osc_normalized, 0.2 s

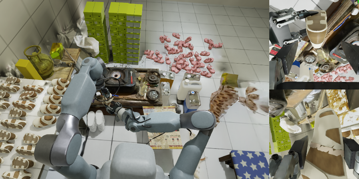R 470 210 358, 60 70 -39, -69 70 19, 46. L 460 210 491, 20 -5 -98, 72 68 11, 70. Camera -80 5 1338, 57 3 -82, 9 -100 3

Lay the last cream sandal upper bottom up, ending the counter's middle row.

[0.001, 0.000, 0.004, 0.000, 0.000, 0.000, 0.98, -0.001, -0.011, -0.001, -0.005, 0.002, -0.004, -0.39]
